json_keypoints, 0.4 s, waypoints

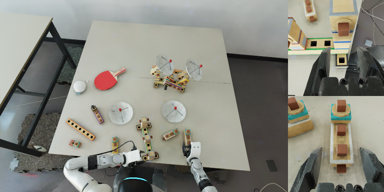R 302 -282 29, 86 6 -50, 6 -100 0, 57. L 198 -15 99, 23 -83 -51, -96 -28 1, 41. Camera 65 -12 1050, 47 2 -88, 6 -100 1
{"right": {"points": [198.6, -289.1, 89.0, 299.7, -243.9, 28.8, 304.7, -320.7, 28.7]}, "left": {"points": [169.7, 84.5, 160.0, 168.3, -23.2, 98.8, 226.8, -6.4, 98.3]}}

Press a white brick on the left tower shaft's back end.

{"right": {"points": [205.8, -289.4, 79.2, 306.3, -243.7, 18.0, 311.3, -321.5, 17.9]}, "left": {"points": [169.9, 84.5, 160.2, 167.9, -23.3, 99.1, 227.4, -6.3, 98.5]}}
